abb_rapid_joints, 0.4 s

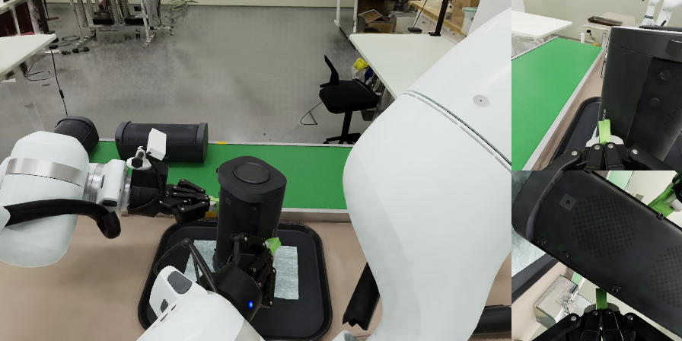R joints 22 23 63 -128 -78 72 30, 313 -35 134, 87 -44 -23, 40 34 85, 0. L joints -15 -8 -5 -149 -105 120 133, 405 56 136, 12 -95 -29, -95 -19 23, 0. Camera -51 -4 576, 79 -1 -62, 0 -100 1
T_ROB_R: MoveAbsJ [22.2,22.9,63.1,-127.6,-78.2,72.2,30.3], vmax, fine, tool0;
T_ROB_R: g_MoveTo 0.0;
T_ROB_L: MoveAbsJ [-14.7,-8.0,-5.4,-148.8,-105.1,120.3,132.5], vmax, fine, tool0;
T_ROB_L: g_MoveTo 0.0;

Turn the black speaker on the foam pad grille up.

T_ROB_R: MoveAbsJ [13.9,17.8,68.6,-121.4,-67.2,80.8,29.2], vmax, fine, tool0;
T_ROB_R: g_MoveTo 0.1;
T_ROB_L: MoveAbsJ [-14.9,-7.6,-6.1,-139.5,-81.2,120.4,107.5], vmax, fine, tool0;
T_ROB_L: g_MoveTo 0.1;
